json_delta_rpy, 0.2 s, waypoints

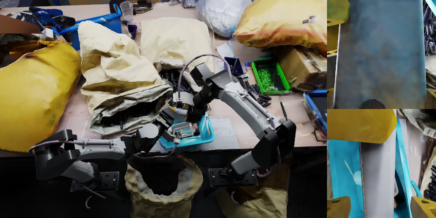R 231 -107 206, -1 45 -89, 100 -3 -2, 53. L 230 -34 195, 81 -56 -19, 0 31 -95, 73. Camera -163 -10 926, 50 0 -87, -3 -100 -2

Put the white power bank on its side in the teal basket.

{"right": {"position": {"x": -0.2, "y": -0.1, "z": 0.2}, "rotation": {"roll": -0.1, "pitch": -0.5, "yaw": 0.2}, "grip": 0.55}, "left": {"position": {"x": 0.4, "y": 0.8, "z": 0.0}, "rotation": {"roll": 0.2, "pitch": -0.1, "yaw": 0.0}, "grip": 0.35}}
